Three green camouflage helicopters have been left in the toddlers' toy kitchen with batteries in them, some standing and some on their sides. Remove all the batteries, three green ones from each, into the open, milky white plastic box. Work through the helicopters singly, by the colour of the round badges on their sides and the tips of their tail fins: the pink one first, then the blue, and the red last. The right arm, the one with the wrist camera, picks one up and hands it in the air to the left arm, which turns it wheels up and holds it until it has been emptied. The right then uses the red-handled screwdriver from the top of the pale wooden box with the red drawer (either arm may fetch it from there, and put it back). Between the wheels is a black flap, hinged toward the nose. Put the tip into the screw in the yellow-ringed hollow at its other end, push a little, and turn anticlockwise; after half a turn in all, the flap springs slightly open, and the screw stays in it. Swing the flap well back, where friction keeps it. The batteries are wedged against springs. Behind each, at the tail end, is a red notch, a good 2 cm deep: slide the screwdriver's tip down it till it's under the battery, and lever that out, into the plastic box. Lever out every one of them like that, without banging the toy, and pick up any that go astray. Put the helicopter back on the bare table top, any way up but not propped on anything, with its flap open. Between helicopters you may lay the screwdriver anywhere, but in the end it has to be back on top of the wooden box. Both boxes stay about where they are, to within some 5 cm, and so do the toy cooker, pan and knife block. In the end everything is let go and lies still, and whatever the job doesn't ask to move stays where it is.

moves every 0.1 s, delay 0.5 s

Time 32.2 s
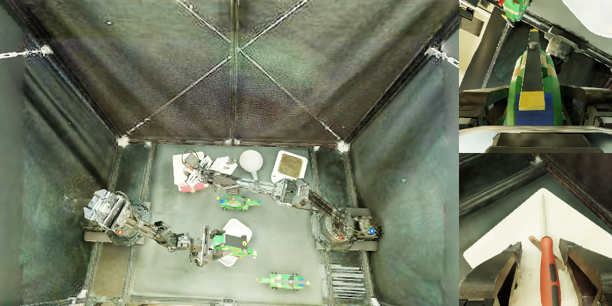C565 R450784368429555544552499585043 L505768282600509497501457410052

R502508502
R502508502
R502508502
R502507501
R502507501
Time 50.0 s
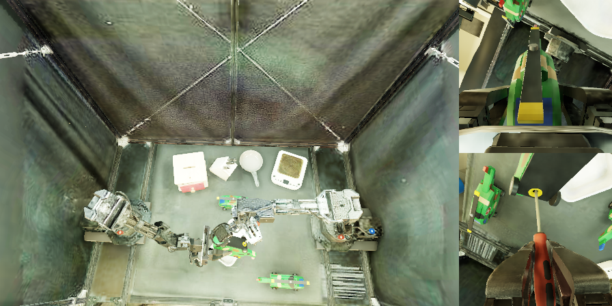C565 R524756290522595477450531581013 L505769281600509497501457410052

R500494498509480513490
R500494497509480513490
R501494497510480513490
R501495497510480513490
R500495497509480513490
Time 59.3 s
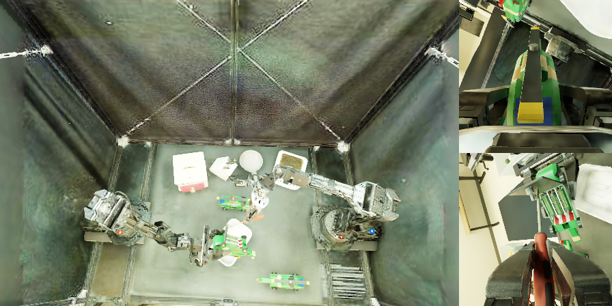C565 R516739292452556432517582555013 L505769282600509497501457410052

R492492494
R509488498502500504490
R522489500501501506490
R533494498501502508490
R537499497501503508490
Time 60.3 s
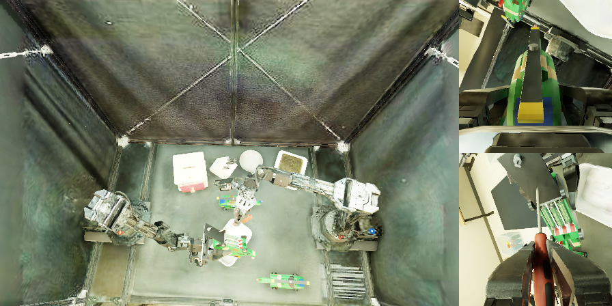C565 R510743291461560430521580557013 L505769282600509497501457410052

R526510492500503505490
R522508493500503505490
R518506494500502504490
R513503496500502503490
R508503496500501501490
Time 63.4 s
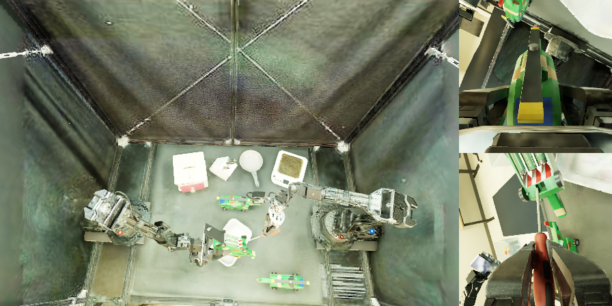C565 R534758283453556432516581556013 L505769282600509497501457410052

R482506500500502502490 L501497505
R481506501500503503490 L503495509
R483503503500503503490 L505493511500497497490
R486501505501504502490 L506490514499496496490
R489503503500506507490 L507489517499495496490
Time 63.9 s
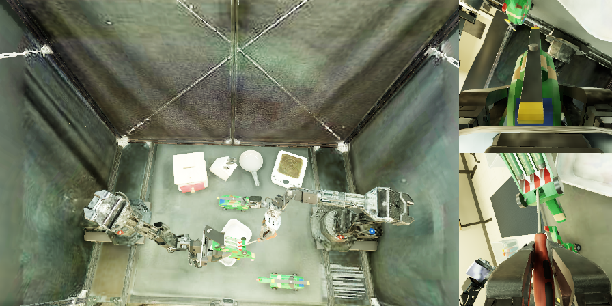C565 R531761279453558433517580557013 L505770279599510495500457410052

R492505501500508513490 L507488517499495496490
R494508499499510516490 L508489520499494496490
R497510497499511516490 L508488521499494496490
R498510497498511516490 L509488524499493496490
R498511497498512515490 L510488526499493496490
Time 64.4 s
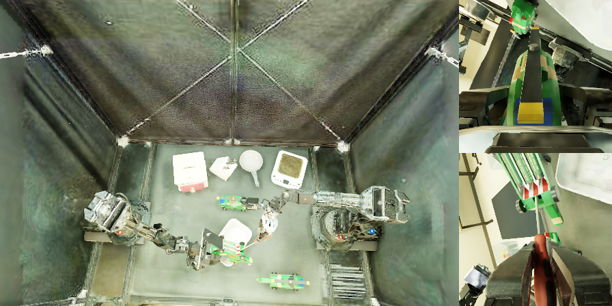C565 R527763278451556433515581557013 L503772276599513491497458409052

R497511498497512514490 L510488527498492496490
R498512498497511514490 L510488529498492496490
R501512495497509514490 L506491516499495497490
R501510492496508515490 L503494508499497498490
R500510492496509515490 L503495507
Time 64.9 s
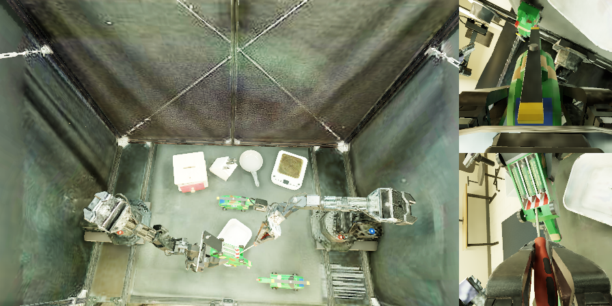C565 R525765277430540440499582557013 L503772274599513489495459409052

R500509492496509515490 L503495506
R500506495497506509490 L503495507
R499503497498502504490 L503495507
R508502500 L503495508
R517502501499499499490 L503496508
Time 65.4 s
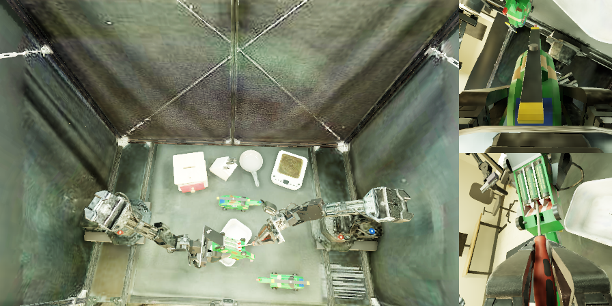C565 R523769277414520453487581557013 L504770279599510494499458409052

R528502501500498497490 L503496505
R534501501500498495490
R532500503501497493490 L498500492
R528497505502496492490 L498500491500503501490
R524495508502496491490 L498502491501503501490
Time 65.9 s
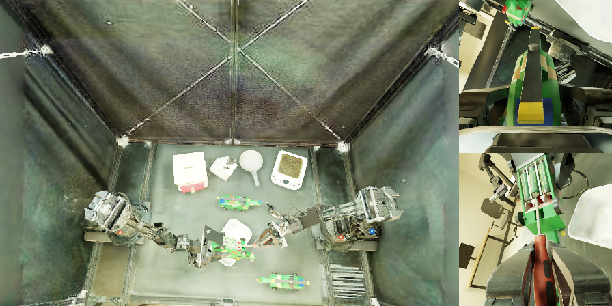C565 R524771276410509458482581556013 L505769280599509496500458409052

R523495508503496491490 L498504493
R515497506503496491490 L498504495478500502490
R507499504503496492490 L499502498456496502490
R500496503503496494490 L499503500444494503490
R497493504503496495490 L499502499442494503490
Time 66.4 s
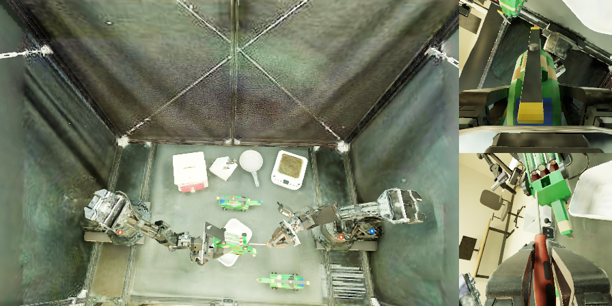C565 R537768276413516453486583553013 L506768283600508498502457410052

R496493504502496494490 L500502500442494503490
R496492504502497494490 L500501500441494503490
R497492504502497494490 L500500500441494502490
R496492504502497495490 L500500501441494502490
R496491504501496495490 L501499501441494502490
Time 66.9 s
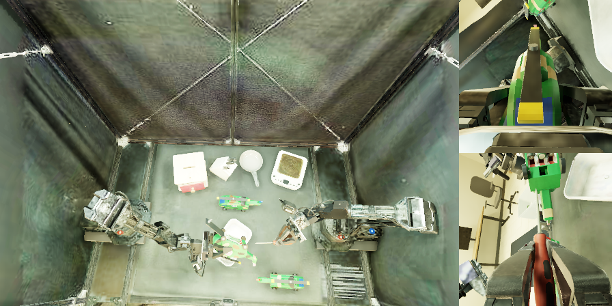C565 R544766277419527448494584554013 L505770280600509497506417445052

R496492504501497494490 L501499501442494502490
R495493504501497493490 L500498500464496501490
R495493505502497494490 L500499501485498501490
R495493505501497494490 L500500501497499501490
R495493505501497494490
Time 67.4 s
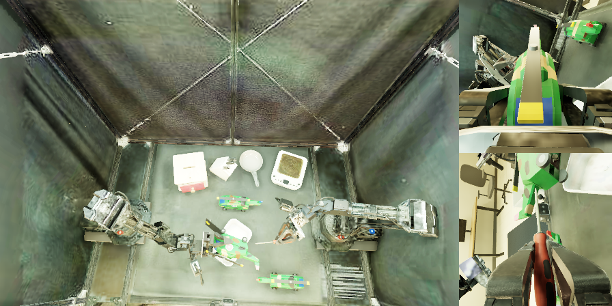C565 R544763277425534444498584554013 L505772277599511496512408537052

R494492505501497494490 L501500501521502499490
R494492505501497494490 L501500501543505498490
R494492505501498494490 L500501500556506498490
R494492505501498493490 L500501501558506498490
R494492505501497493490 L500501501558505498490
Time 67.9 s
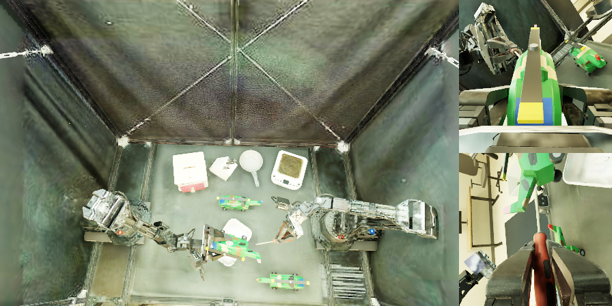C565 R544760277431542440503584554013 L505771275599511496511431571052

R494493505501497494490 L500503501558505498490
R494493506501498494490 L500503501558506498490
R494492506501498494490 L500505501558506498490
R487495504501498495490 L500506501554505499490
R482499503501499496490 L500507503546504499490
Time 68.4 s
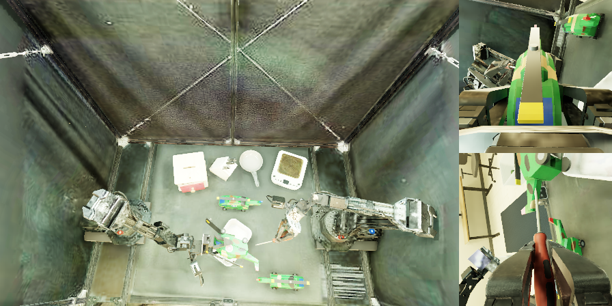C565 R544757278439549437509583555013 L505771278599510497511401505052

R480500502500499497490 L499507503537503500490
R486499500 L499507503522501501490
R488500501500499498490 L500507504509500501490
R488500501 L500508505503499502490
R487499500 L500507504
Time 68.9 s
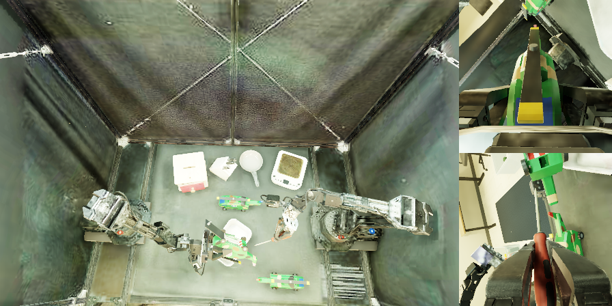C565 R543755279447554435514581556013 L505768280600508496502435424052

R488499500501499499490 L499508505
R487499501 L499507505
R487499501500500499490 L500506504
R490498501 L499506503
R494498501 L499504501
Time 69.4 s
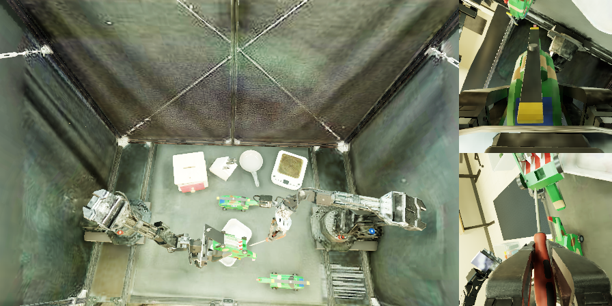C565 R538756279450556434516581556013 L505767280600507496499457410052

R496498501 L499503500
R496498501 L499502501
R496497501
R496498501
R497499501
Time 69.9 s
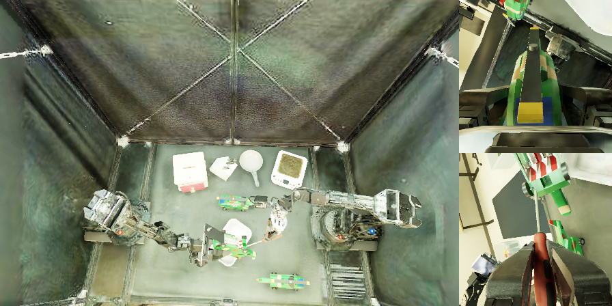C565 R535757278452557434517581557013 L506768281600508497501457410052

R498498501
hold
hold
hold
hold
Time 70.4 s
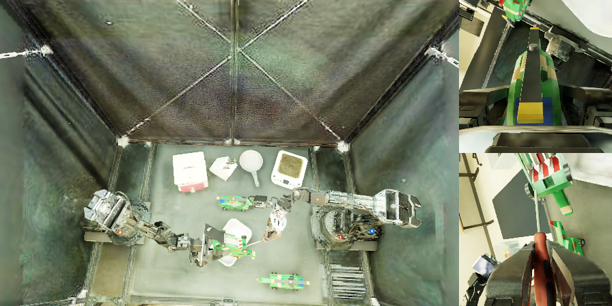C565 R534756278451557434517581557013 L505768281600509497501458409052

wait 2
R495502499501501499490
R490504497501501498490
R487507495
R487508494501500499490
R487508495
R488507495500501501490
R488506496
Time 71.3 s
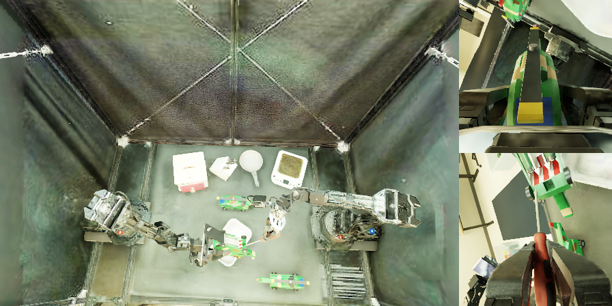C565 R533756278451558434518580557013 L505768281600509497501458409052

R489506496
R493503497
R498501497
R500503497500503508490
R500505496500506514490
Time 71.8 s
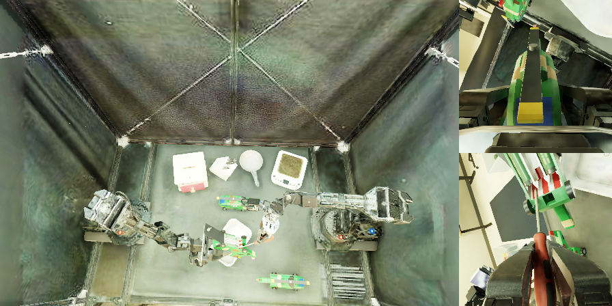C565 R528760277452559435520579557013 L505768281600509497501458409052

R504508496499509516490
R505507496499510516490
R505507497498510516490
R504507498498511516490
R503507498497511516490
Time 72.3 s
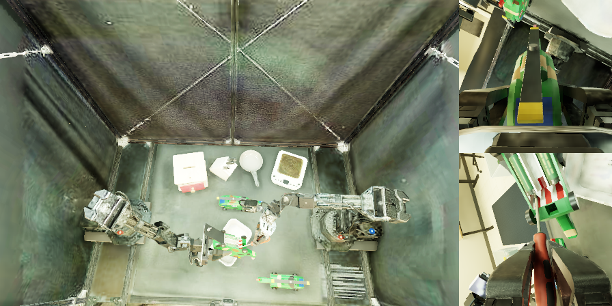C565 R525762275447556436517581557013 L505769281600509497501458409052

R504508497497511515490
R504509498497511515490
R504511497497510514490
R504513497496510514490
R503512498496510515490
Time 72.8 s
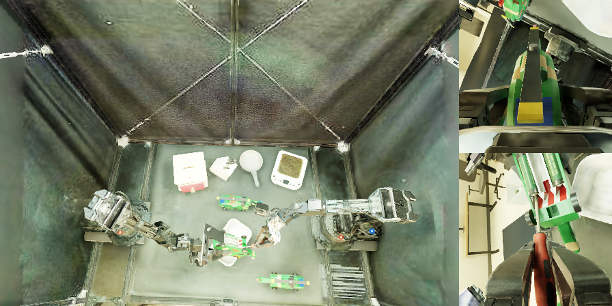C565 R524765273426539445501582557013 L505768281600509497501458409052

R504509499496507509490
R504506500497504503490
R514506501499501499490
R523507501501499497490
R534504501501498496490
